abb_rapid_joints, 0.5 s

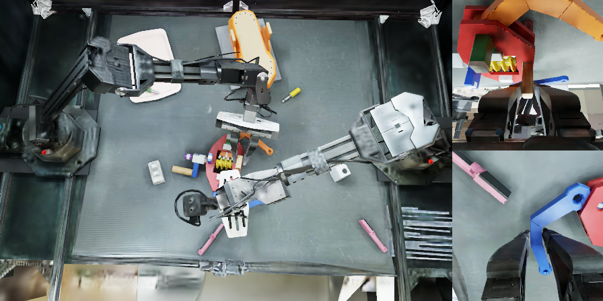R joints 20 33 -15 1 71 13, -175 -9 40, -1 -1 -100, 99 12 -1, 13. L joints 11 41 -23 -41 90 -62, -59 -14 77, -70 14 -70, -18 -98 -1, 14. Camera -284 22 937, 28 0 -96, 2 -100 1
T_ROB_R: MoveAbsJ [19.7,33.5,-15.2,0.6,70.9,13.3], vmax, fine, tool0;
T_ROB_R: g_MoveTo 13.4;
T_ROB_L: MoveAbsJ [11.5,40.9,-22.5,-41.3,89.5,-62.3], vmax, fine, tool0;
T_ROB_L: g_MoveTo 13.9;

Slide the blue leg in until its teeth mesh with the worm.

T_ROB_R: MoveAbsJ [18.9,33.0,-14.3,0.6,70.5,13.1], vmax, fine, tool0;
T_ROB_R: g_MoveTo 0.0;
T_ROB_L: g_MoveTo 0.0;
